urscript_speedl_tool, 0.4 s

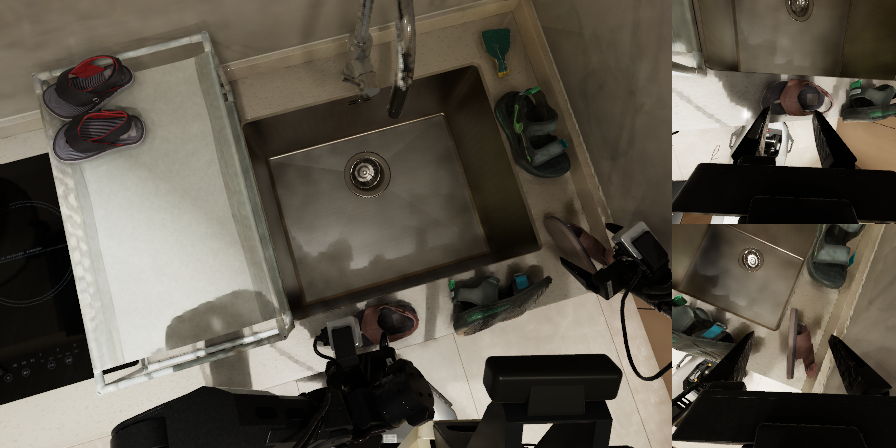R 451 740 73, -36 74 57, 81 -6 59, 94. L 74 752 -85, 14 86 49, 93 -29 24, 51. Camera 1054, 3 99 15, 100 -3 0

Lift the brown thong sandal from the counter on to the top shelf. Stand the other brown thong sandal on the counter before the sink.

speedl(in_tool([0.000, 0.000, 0.000, 0.00, 0.00, 0.00]), a=5) # right
rq_move(0) # right
speedl(in_tool([-0.022, 0.001, 0.005, 0.01, -0.03, -0.01]), a=5) # left
rq_move(119) # left
